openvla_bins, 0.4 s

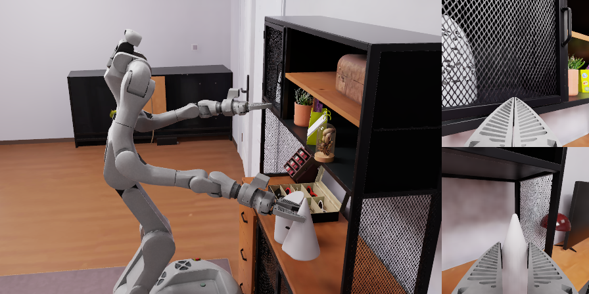R 290 241 1549, 91 31 -27, -36 33 -87, 53. L 241 -205 2160, 96 -1 -28, -26 33 -91, 0. Base. Camera 1039, 0 -94 -34

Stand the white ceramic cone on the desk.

132 144 122 128 137 130 27 128 128 128 128 128 128 0 128 128 128
